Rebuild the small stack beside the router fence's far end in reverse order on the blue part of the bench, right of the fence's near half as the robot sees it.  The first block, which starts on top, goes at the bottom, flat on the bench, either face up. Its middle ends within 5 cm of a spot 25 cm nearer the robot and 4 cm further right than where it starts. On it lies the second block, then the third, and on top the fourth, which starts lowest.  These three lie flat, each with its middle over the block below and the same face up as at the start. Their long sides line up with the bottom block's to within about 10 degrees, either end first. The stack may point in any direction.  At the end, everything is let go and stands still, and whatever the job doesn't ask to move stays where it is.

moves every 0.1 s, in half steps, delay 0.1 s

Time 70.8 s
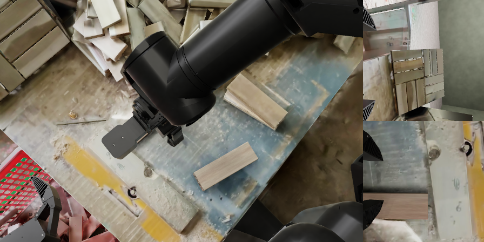C576 R485694293499600499432500573059e547579303 L417659256446525580583499556095e489691160

R461512536502498497500e476532502
R479508522e484520501
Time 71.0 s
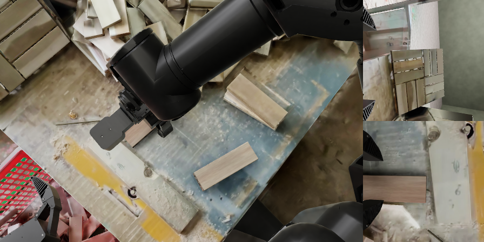C576 R481695297500600500431500572059e544583304 L417659256446525580583499556095e489691160

R493504507e494510501
hold
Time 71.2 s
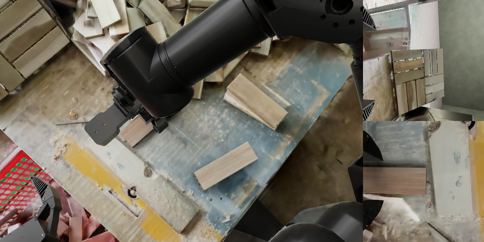C576 R480695298500600500431500572059e543584304 L417659256446525580583499556095e489691160

hold
hold
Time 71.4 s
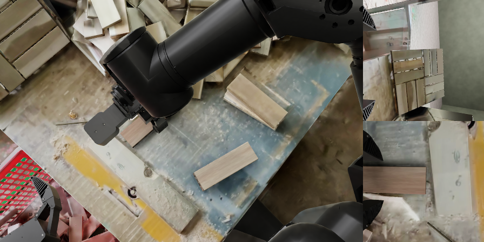C576 R480695298500600500431500572059e543584304 L417659256446525580583499556095e489691160

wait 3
R500510497500502500500
R500522497500506500500
R501528496
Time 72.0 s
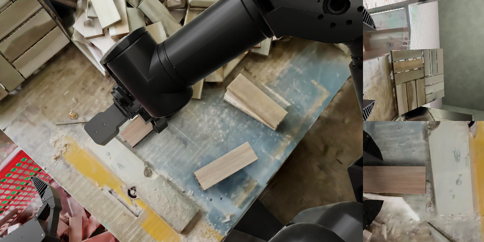C576 R480697298500600500432500574059e543585304 L417659256446525580583499556095e489691160

R501528498
R501522498e499528512
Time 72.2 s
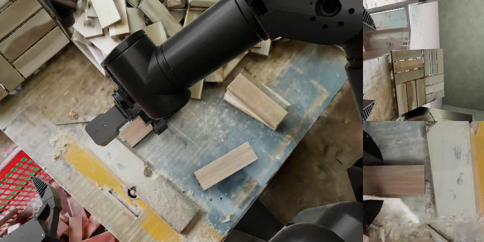C576 R480699298500600500433500574059e542587305 L417659256446525580583499556095e489691160

R500518500e501528513
R498510496500500500460
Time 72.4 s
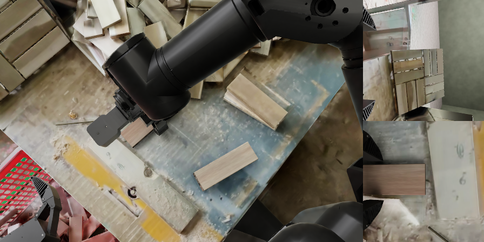C576 R480702298500600500433500574059e542590306 L417659256446525580583499556095e489691160

R500504497500500500460
R498500499500500500460
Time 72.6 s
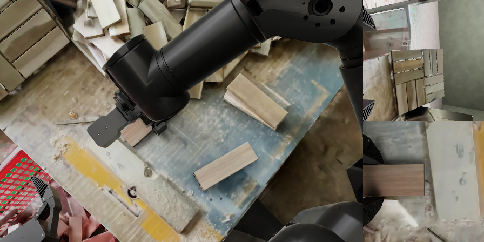C576 R480702298501600500433500574049e542591306 L417659256446525580583499556095e489691160

R498500499500500500460
R498500499500500500460
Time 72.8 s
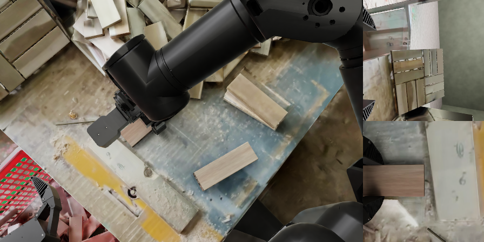C576 R480702298500600501433500574047e542591306 L417659256446525580583499556095e489691160

R501500498500498500460
R501490498
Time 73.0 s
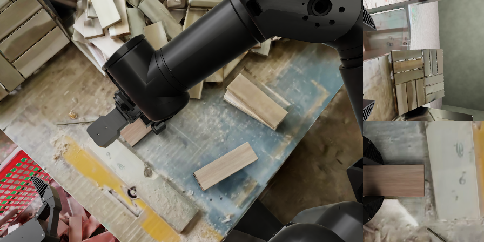C576 R480702298501600501433500574047e542591306 L417659256446525580583499556095e489691160

R501480498
R501472498
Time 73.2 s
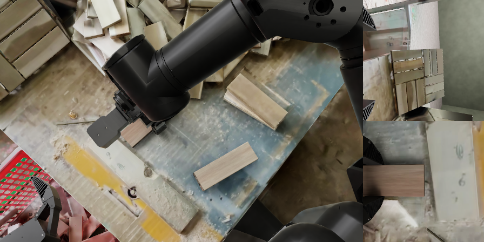C576 R480701298501600500433500574047e542590306 L417659256446525580583499556095e489691160

R506470495
R507470493
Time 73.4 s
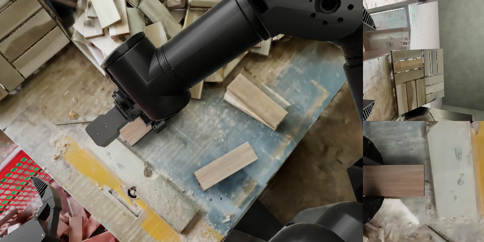C576 R480698298501600501433500574047e543588306 L417659256446525580583499556095e489691160

R505480496e513498507
R509482494e516502509
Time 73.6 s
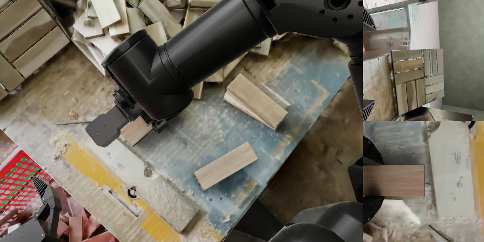C576 R481695297500600501433500574047e545587306 L417659256446525580583499556095e489691160

R514482488
R515478486
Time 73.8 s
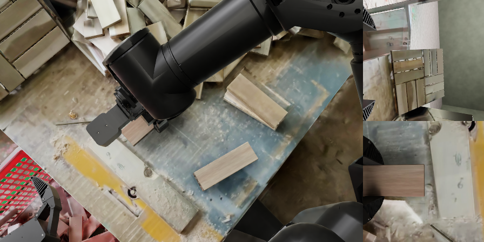C576 R482694297501600501433500574047e546587307 L417659256446525580583499556095e489691160

R507484493
R501494498
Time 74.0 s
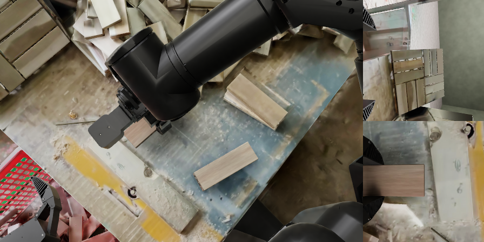C576 R483692296501600500433500574047e547586307 L417659256446525580583499556095e489691160

hold
hold
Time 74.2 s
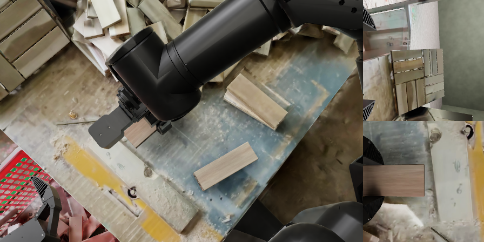C576 R483692296501600500432500574047e547585307 L417659256446525580583499556095e489691160

R505498494e503496500
R517496480499500502490e510484497
R531494463496498502490e517470493
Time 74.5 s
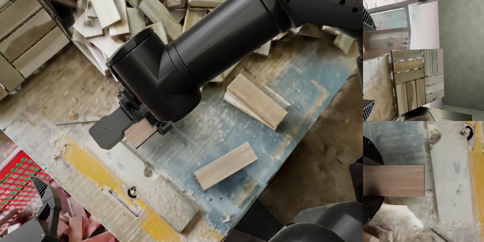C576 R485691293500600500433500574047e548584307 L417659256446525580583499556095e489691160

R550492452e523458489
R568492443497502500490e531450485
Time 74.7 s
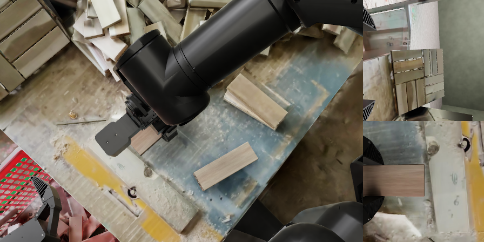C576 R489691288499600498432501574047e550580306 L417659256446525580583499556095e489691160

R582490441497506500490e537444483
R594490445499510502490e542442479
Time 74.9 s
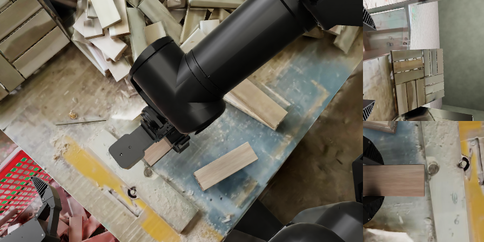C576 R495690283499600497434501575047e552576304 L417659256446525580583499556095e489691160

R599490448500514500490e545444476
R602490458502516497490e543450474
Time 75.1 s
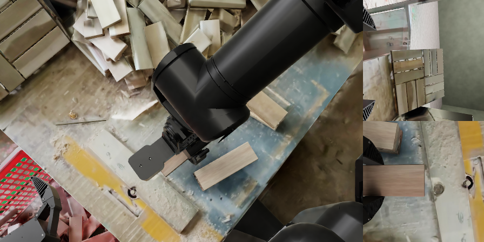C576 R507689276498600496439502579047e558569302 L417659256446525580583499556095e489691160

R595490467505518496490e539456476
R583490474505518496490e535464479
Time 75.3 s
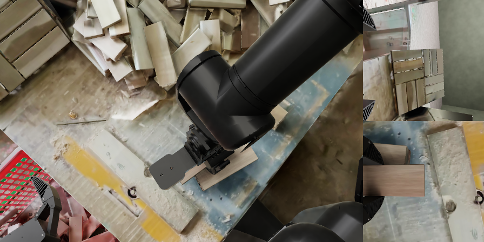C576 R514688273499600497443501582047e561566300 L417659256446525580583499556095e489691160

R564492482505514496490e527474483
R540496492504510498490e518484488
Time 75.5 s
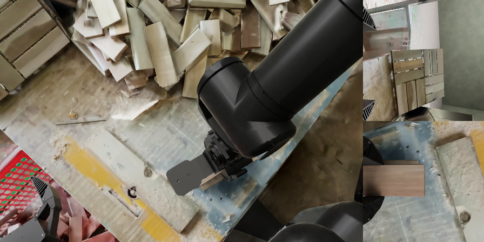C576 R524687270500600500449500586047e565562297 L417659256446525580583499556095e489691160

R517500497e509492494
R504500501
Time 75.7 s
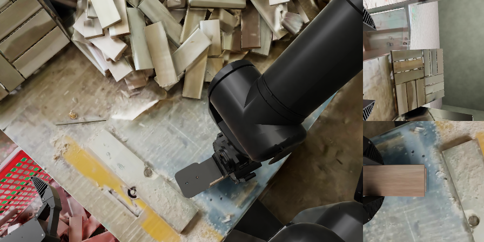C576 R525687269501600500450500587047e565561297 L417659256446525580583499556095e489691160

hold
hold
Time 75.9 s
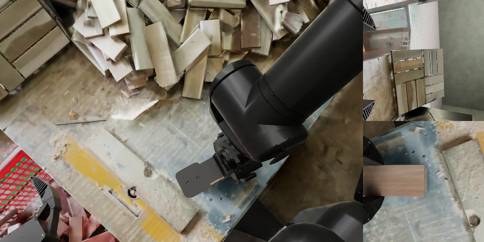C576 R526687269500600501451500587047e565561297 L417659256446525580583499556095e489691160

hold
R503510500
R503520500
R503526500
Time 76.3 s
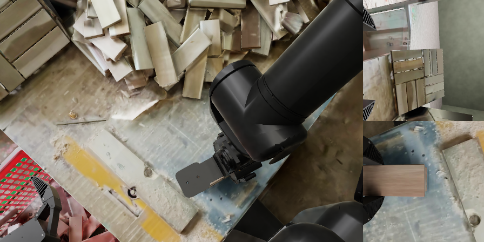C576 R525688269500600501451500587047e565561297 L417659256446525580583499556095e489691160

R503526500
R501520498
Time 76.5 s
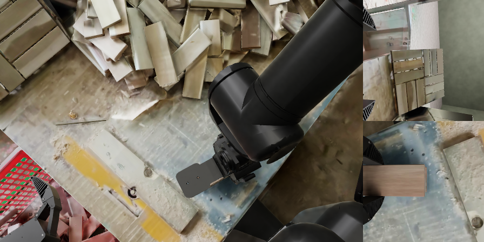C576 R526690269500600501451500587047e563563298 L417659256446525580583499556095e489691160

R500514500
R499506502500500500514
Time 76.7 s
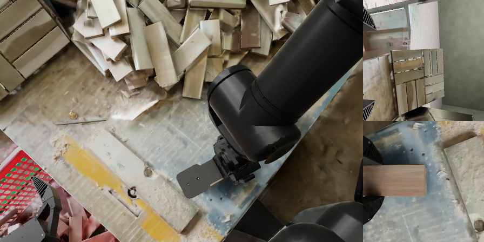C576 R526692269501600500451500587047e562564299 L417659256446525580583499556095e489691160

R499502502500500500514
R499500502500500500512
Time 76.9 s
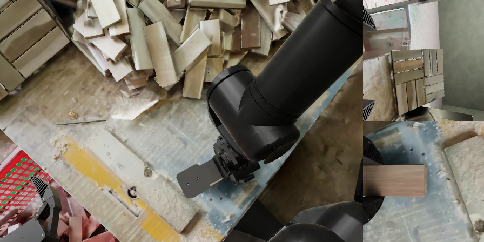C576 R526693269501600500451500587051e562564299 L417659256446525580583499556095e489691160

R499500502500500500505
R499502502
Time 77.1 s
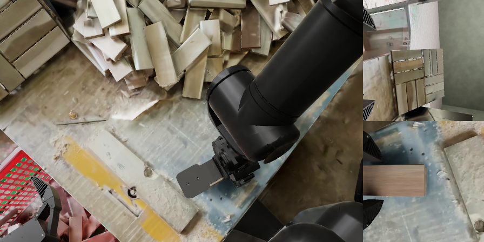C576 R526693269501600500451500587059e561564299 L417659256446525580583499556095e489691160

hold
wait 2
R500488500500500500535
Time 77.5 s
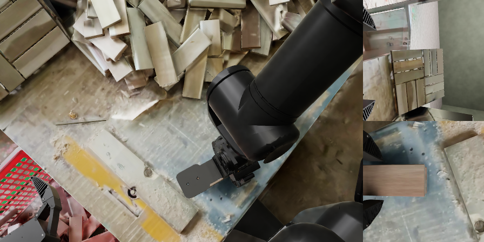C576 R526693269501600500451500587059e562564299 L417659256446525580583499556095e489691160

R500476500500500500535
R497468500499500502527
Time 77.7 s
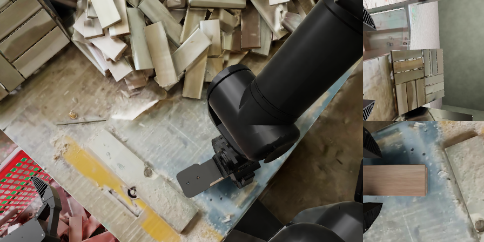C576 R526691269501600500451500587075e562563298 L417659256446525580583499556095e489691160

R498470499499498502511
R500470497
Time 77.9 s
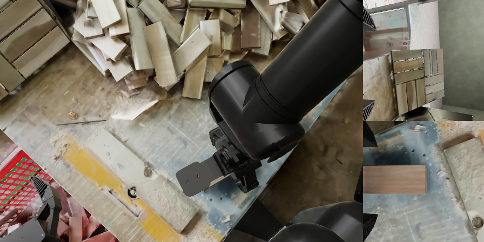C576 R526688270501600500451500587094e566561297 L417659256446525580583499556095e489691160

R500470497
R498468499
